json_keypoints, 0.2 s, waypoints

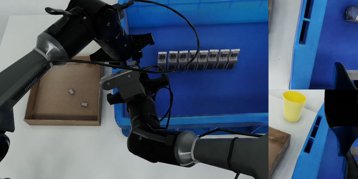R 306 43 173, 93 14 -33, 24 -94 26, 15. L 325 51 188, 22 -20 -95, 22 -95 25, 27. Camera -19 -1 715, 45 7 -89, 3 -100 -6
{"right": {"points": [194.1, 25.3, 212.2, 302.1, 59.0, 168.6, 310.5, 26.1, 177.9]}, "left": {"points": [298.6, 75.2, 302.7, 330.4, 29.3, 193.9, 320.3, 73.5, 182.4]}}

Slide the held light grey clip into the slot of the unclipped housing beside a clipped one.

{"right": {"points": [188.3, 22.0, 211.4, 296.7, 53.8, 167.8, 304.1, 23.5, 176.0]}, "left": {"points": [304.5, 82.0, 303.4, 336.2, 36.3, 194.6, 326.2, 80.3, 183.1]}}
